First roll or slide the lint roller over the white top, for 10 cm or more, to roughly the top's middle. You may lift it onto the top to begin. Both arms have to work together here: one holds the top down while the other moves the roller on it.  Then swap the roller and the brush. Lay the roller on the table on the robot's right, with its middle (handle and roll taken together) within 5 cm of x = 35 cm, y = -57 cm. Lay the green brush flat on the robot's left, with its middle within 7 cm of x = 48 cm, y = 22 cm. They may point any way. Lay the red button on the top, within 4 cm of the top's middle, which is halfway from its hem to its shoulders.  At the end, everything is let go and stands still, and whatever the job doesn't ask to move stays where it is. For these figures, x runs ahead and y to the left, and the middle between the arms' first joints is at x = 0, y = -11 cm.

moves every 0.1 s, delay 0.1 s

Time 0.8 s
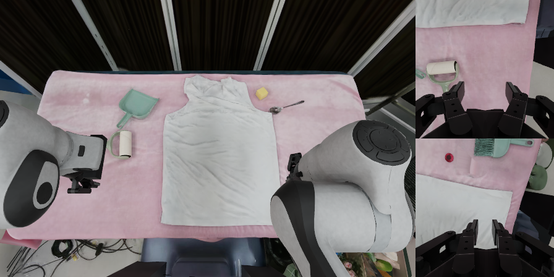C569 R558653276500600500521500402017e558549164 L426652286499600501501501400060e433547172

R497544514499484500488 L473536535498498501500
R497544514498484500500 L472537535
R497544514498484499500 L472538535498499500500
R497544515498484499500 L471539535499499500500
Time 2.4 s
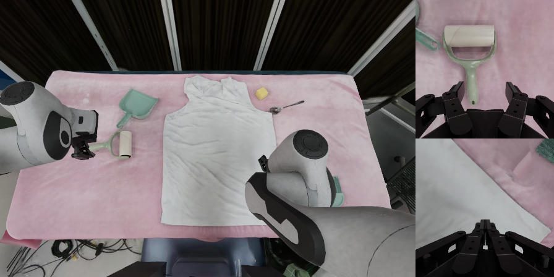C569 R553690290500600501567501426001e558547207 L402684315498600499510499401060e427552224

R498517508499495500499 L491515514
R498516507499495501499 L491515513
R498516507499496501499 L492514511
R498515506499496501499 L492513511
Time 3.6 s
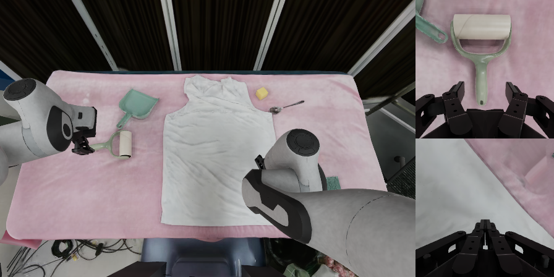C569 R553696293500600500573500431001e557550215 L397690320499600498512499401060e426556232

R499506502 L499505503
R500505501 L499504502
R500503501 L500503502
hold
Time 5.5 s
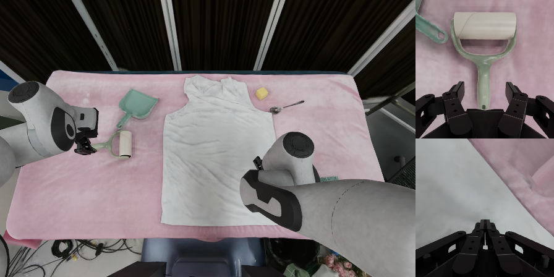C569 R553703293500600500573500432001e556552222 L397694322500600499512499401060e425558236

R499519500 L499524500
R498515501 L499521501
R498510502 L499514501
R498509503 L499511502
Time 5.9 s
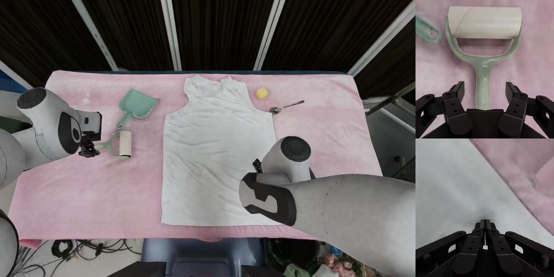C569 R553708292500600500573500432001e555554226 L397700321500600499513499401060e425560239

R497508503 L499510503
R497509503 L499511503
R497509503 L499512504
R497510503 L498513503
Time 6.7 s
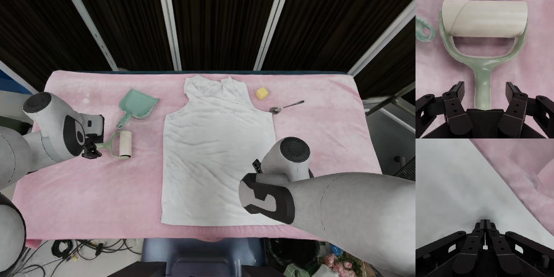C569 R553709292500600500573500432001e555555227 L397705321500600499513499401060e424563242

R497509503 L500502503
R497509502 L500502502
R497509502
R497509502
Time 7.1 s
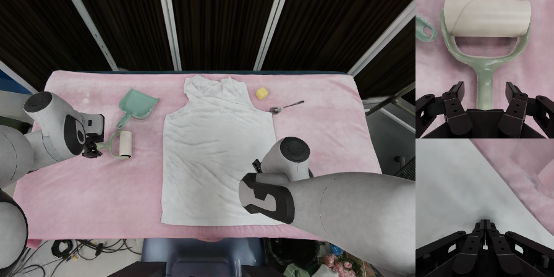C569 R553709293500600500573500432001e555555227 L397706322500600499512499401060e424563243

R497509502
R497509502
R497509502
R497509502
R497509502
R497507502 L500499499500500500460
R497506502 L500499499500500500460
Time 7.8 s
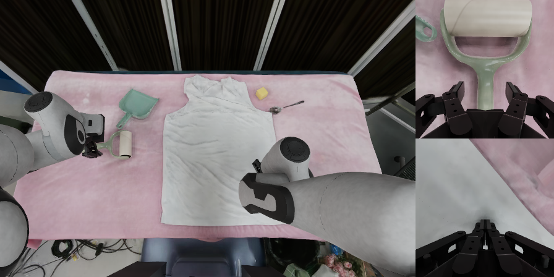C569 R553709293500600500573500432001e555555227 L397706322500600499512499401058e424564243

R497506502 L500499499500500500460
R497506502 L500499499500500500460
R497506502 L500499499500500500464
R497506502 L500500499500500500472
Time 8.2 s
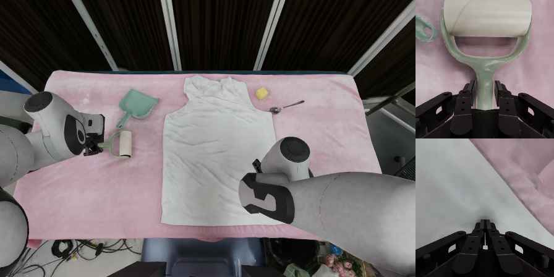C569 R553709293500600500573500432001e555555227 L397706322500600499512499401028e424564243

R498506501 L500500499500500500473
R498506501 L500500499500500500473
R498506501 L500485499
R498506500 L500471499
R498506500 L503457499500501501490
R498506500 L505447497
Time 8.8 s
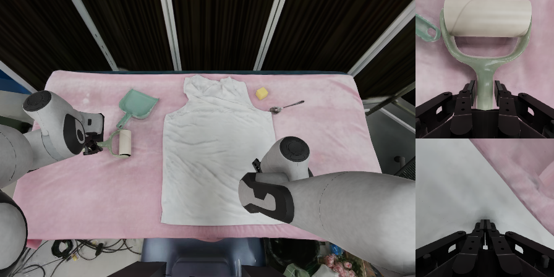C569 R553709293500600500573500432001e555555227 L397704323500600500512500401028e424562241

R498506500 L513444495498502502490
R498506500 L520446492498502503490
R498506500 L531457491497501504490
R498506500 L539467490497501504490
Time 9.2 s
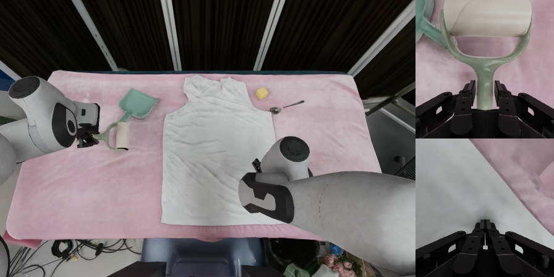C569 R553709293500600500573500432001e555555227 L400690326499600502509502400028e426557234

R498506500 L545479489497500504490
R498506500 L547487489497500503490
R498506500 L547493489497500503490
R498506500 L546496490497500504490
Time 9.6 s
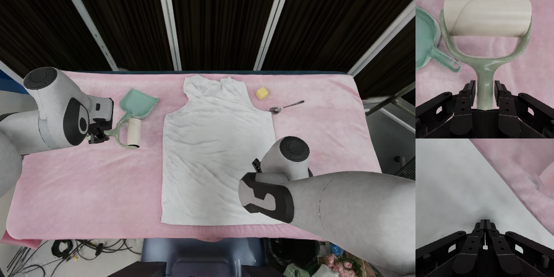C569 R553709293500600500573500432001e555555227 L413684326498600502507502400028e430554230

R498506500 L545497491497500504490
R498506500 L545497492497500504490
R498506500 L545496492497500504490
R498506500 L544496493497500504490
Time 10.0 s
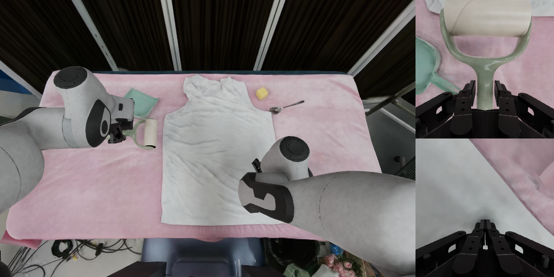C569 R553709293500600500573500432001e555555227 L428684327497600501505501400028e434554230

R498506500 L543497494498500505490
R498506500 L543497495498500505490
R498506499 L540497496498500505490
R498506499 L535497497498500505490
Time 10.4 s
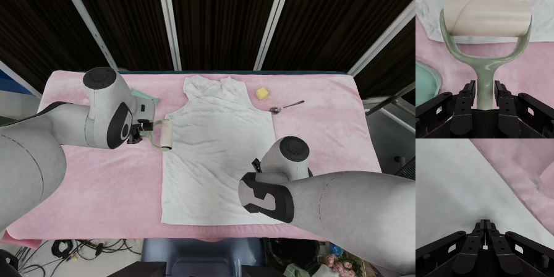C569 R553709293500600500573500432001e555555227 L443685326495600501503501400028e437554229

R498506499 L528498499498500505490
R498506499 L516498500498499504490
R498506499 L511499501498499504490
R498506499 L509500501498498504490
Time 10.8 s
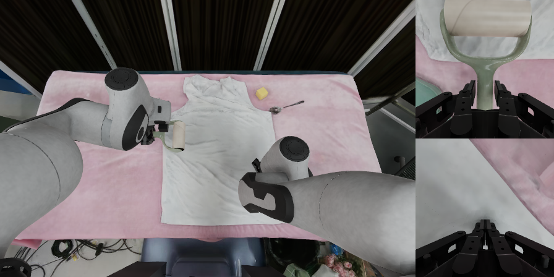C569 R553709293500600500573500432001e555555228 L453684326495600501501501400028e440554229

R499506499 L509500501498498504490
R499506499 L510500501498499504490
R499506499 L509499501498499505490
R499506499 L508499501498499505490
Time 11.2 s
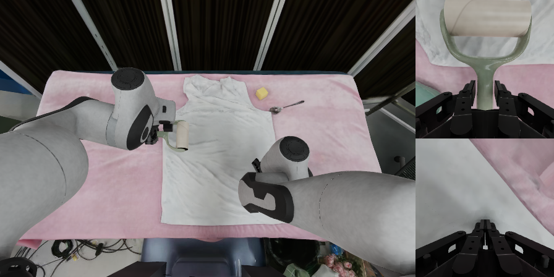C569 R553709293500600500573500432001e555555228 L456684326494600501501501400028e441555230

R499506499 L508499501498498505490
R499506499 L508499501498498504490
R499506499 L505500501498498504490
R499506499 L501500501498499504490
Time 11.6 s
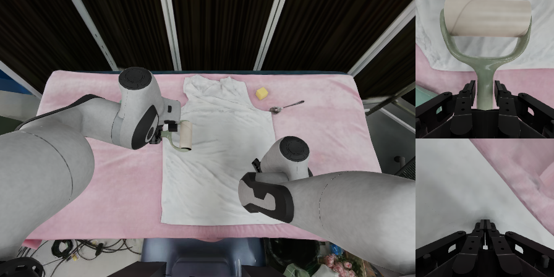C569 R553709293500600500573500432001e555555228 L459684326494600501501501400028e442555230

R499506499 L499499501498499504490
R499506499 L498499500498498504490
R499506499 L498499500498498504490
R499506499 L498499500498498504490
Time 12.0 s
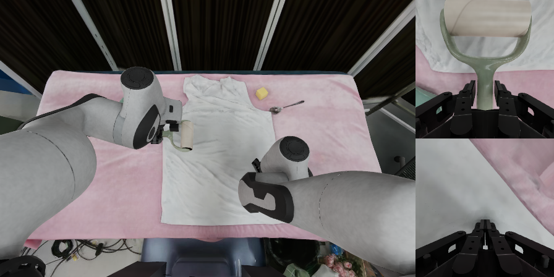C569 R553709293500600500573500432001e555555228 L459685326493600500501501400028e442555231

R499506499 L498499501498499503490
R499506499
R499506499
R499506499
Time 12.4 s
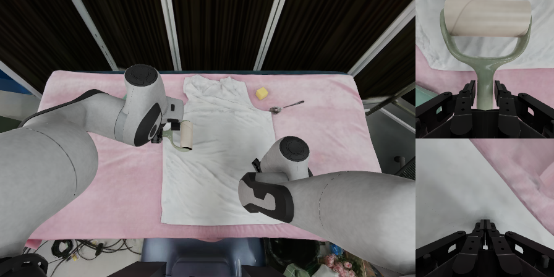C569 R553709293500600500573500432001e555555228 L459684326491600499502499400028e442556231

R499506499
R499506499
R499506499
R499506499
R499506499
R499506499 L504511499
R499506499 L507523499
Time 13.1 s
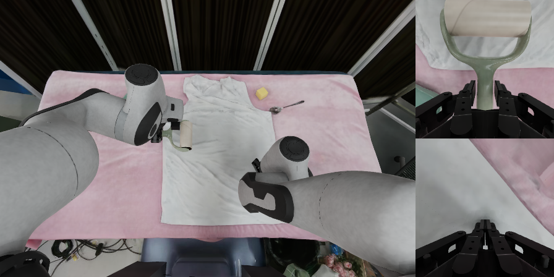C569 R553709293500600500573500432001e555555228 L459685326490599498502498400028e443556232

R499506499 L510534499
R499506499 L511541502
R499506499 L511539504
R499506499 L509534505
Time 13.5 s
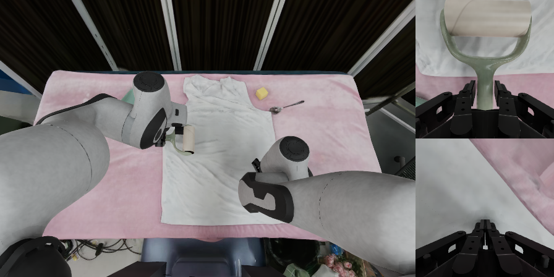C569 R553709293500600500573500432001e555555228 L461692325489599496502496400028e444558236

R499506499 L507525506503500499490
R499506499 L506518507503500499490
R499506499 L505514507503499499490
R499506499 L505513507503499499490
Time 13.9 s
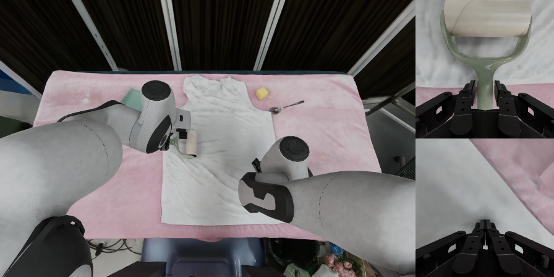C569 R553709293500600500573500432001e555555228 L463700325489599496501496400028e446562240

R499506499 L515511507503500499490
R499506499 L525511506503500499490
R499506499 L534512505503500499490
R499506499 L540513504
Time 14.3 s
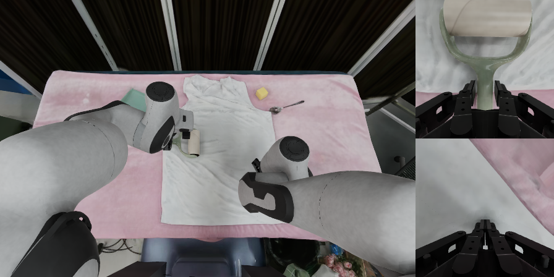C569 R553709293500600500573500432001e555555228 L466702326489599497502497400028e447563242

R499506499 L542513504
R499506499 L541512504
R499506499 L540510504
R499506499 L539508504
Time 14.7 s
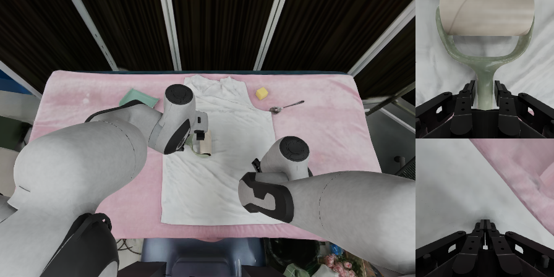C569 R553709293500600500573500432001e555555228 L477703326489599498502498400028e452565243

R499506499 L540507503
R499506499 L540507501
R499506499 L541507501
R499506499 L540507501
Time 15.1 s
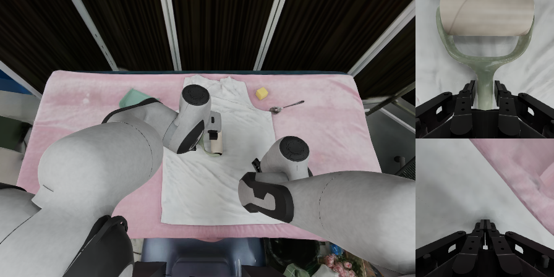C569 R553709293500600500573500432001e555555228 L488704327489599499501500400028e456567244

R499506499 L529507501
R499506499 L526507501
R499506499 L524507501
R499506499 L524507501
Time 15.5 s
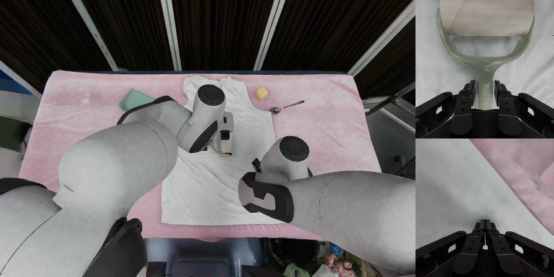C569 R553709293500600500573500432001e555555228 L497704327489599500501500400028e459569244

R499506499 L520507501
R499506499 L518507500
R499506499 L516507500
R499506499 L515507500
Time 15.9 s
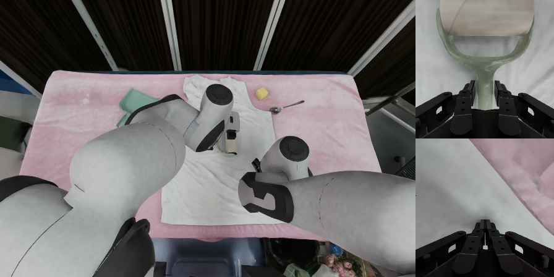C569 R553709293500600500573500432001e555555228 L501704327489599500501500400028e461571245

R499506499 L516507499
R499506499 L516507499
R499506499 L516507499
R499506499 L515507499
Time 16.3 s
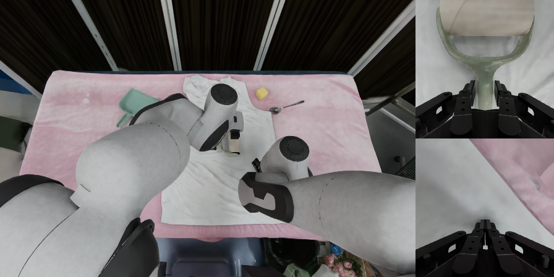C569 R553709293500600500573500432001e555555228 L504704327489599500501500400028e462571245

R499506499 L512507499
R499506499 L509507499
R499506499 L506507499
R499506499 L505507499
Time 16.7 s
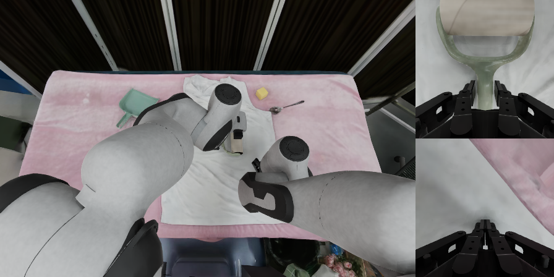C569 R553709293500600500573500432001e555555228 L506704327489599500501500400028e463572245

R499506499 L505506499
R499506499 L504506499
R499506499 L503506499
R499506499 L502506499
